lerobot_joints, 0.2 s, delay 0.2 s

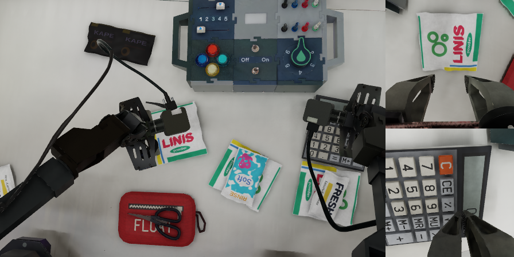R joints -21 25 22 -1 29 -98, 405 -441 65, 22 -7 -97, 95 -20 23, 0. L joints -39 27 8 0 52 34, 348 12 98, 4 -3 -100, -96 -27 -3, 47. Camera 297 -187 860, 9 13 -99, 4 -99 -13
{"right_j1.pos": -21.0, "right_j2.pos": 25.0, "right_j3.pos": 22.3, "right_j4.pos": -1.1, "right_j5.pos": 28.6, "right_j6.pos": -97.5, "right_grip.pos": 0, "left_j1.pos": -38.8, "left_j2.pos": 27.0, "left_j3.pos": 8.3, "left_j4.pos": 0.4, "left_j5.pos": 51.6, "left_j6.pos": 34.2, "left_grip.pos": 69}

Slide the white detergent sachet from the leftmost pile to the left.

{"right_j1.pos": -21.0, "right_j2.pos": 25.0, "right_j3.pos": 22.3, "right_j4.pos": -1.1, "right_j5.pos": 28.6, "right_j6.pos": -97.5, "right_grip.pos": 0, "left_j1.pos": -42.3, "left_j2.pos": 34.4, "left_j3.pos": -5.0, "left_j4.pos": -0.3, "left_j5.pos": 57.6, "left_j6.pos": 31.0, "left_grip.pos": 68}
